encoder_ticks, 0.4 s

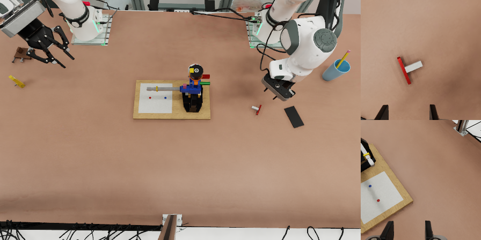R joints 26 -37 -15 -154 28 144 -63, 437 -371 364, 35 51 -79, 82 -57 -1, 39. L joints 74 -19 -88 -146 -31 141 58, 433 436 133, 0 -1 -100, -75 -66 1, 50. Camera 840 27 936, -32 0 -95, -1 100 0
2347,1629,1877,293,2363,3683,1333,39,2887,1834,1049,383,1701,3649,2711,50

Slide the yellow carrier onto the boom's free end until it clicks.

2321,1597,1863,272,2340,3673,1311,39,2887,1834,1049,383,1700,3649,2711,50
